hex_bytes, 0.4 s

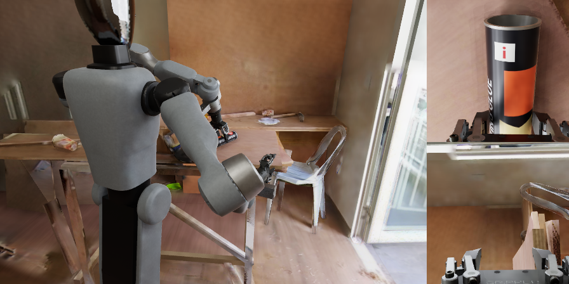R 241 480 1018, 54 0 84, 0 100 0, 59. L 46 499 1312, 25 93 27, -73 0 68, 47. Camera 572, 0 36 93, 100 1 0

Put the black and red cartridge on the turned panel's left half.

80080080080080080068E7F97FF7FE800800800B3A
